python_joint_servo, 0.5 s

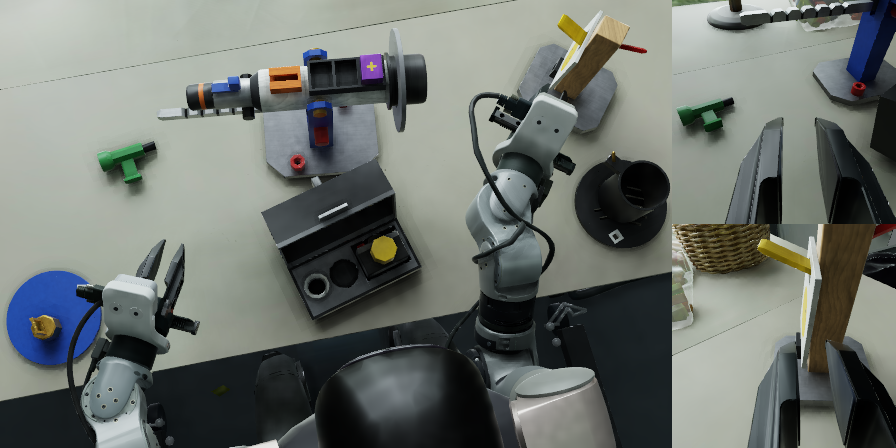R joints -17 3 -10 -29 6 48 -37, 341 -269 114, 75 -61 -24, -63 -78 0, 15. L joints 22 28 30 -43 -32 35 -35, 251 191 116, 87 -42 -25, -43 -90 0, 16. Camera 77 42 933, 20 -4 -98, -21 -98 0
right.servo_j([-0.300, 0.046, -0.181, -0.501, 0.100, 0.842, -0.646])
right.gripper.move(0.015)
left.servo_j([0.384, 0.497, 0.519, -0.755, -0.564, 0.616, -0.602])
left.gripper.move(0.016)

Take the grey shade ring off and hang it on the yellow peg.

right.servo_j([-0.119, 0.032, 0.033, -0.656, 0.117, 0.790, -0.701])
left.gripper.move(0.017)
